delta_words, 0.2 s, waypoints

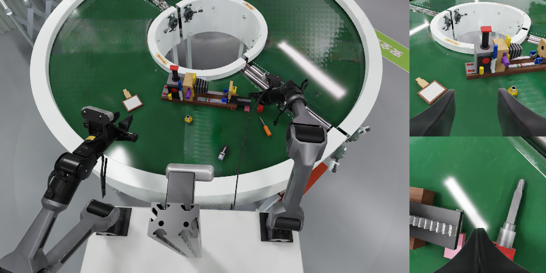R 240 875 646, -33 84 42, 94 34 5, 0. L -247 639 408, 29 38 88, 95 -1 -31, 40. Camera 921, 1 88 47, 100 -1 0

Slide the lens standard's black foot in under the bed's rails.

R left 3 up 1 near 1 tipleft 1 L right 0 open 1
